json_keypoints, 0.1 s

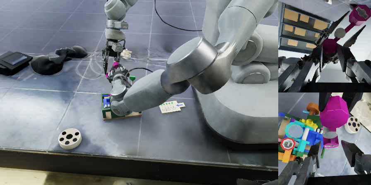R 498 -20 241, 13 51 -85, 80 44 40, 41. L 459 5 296, 16 -98 -14, 93 20 -32, 26. Camera 368 863 873, -1 -76 -65, -100 2 0
{"right": {"points": [481.9, -81.7, 342.6, 473.5, -33.3, 228.9, 522.4, -6.4, 253.0]}, "left": {"points": [440.1, 121.9, 312.9, 480.8, 9.1, 289.0, 437.9, 0.0, 303.6]}}

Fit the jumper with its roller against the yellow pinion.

{"right": {"points": [482.1, -77.7, 336.3, 473.4, -29.6, 222.5, 522.8, -2.2, 247.0]}, "left": {"points": [440.4, 122.0, 312.7, 468.8, 6.7, 293.0, 450.3, 2.8, 299.3]}}
